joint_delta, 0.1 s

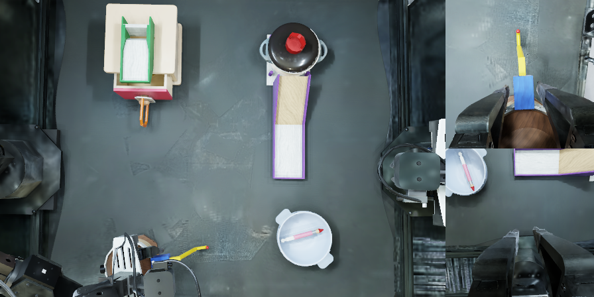R joints 0 -50 37 0 82 1, -4 -296 253, 0 34 -94, 100 0 0, 15. L joints -39 1 30 30 42 -67, -189 123 102, 6 -48 -88, -99 -14 1, 33. Camera -3 1 854, 6 -1 -100, 0 -100 1

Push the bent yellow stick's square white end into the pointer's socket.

R500500500500500500501 L502500502500497505500
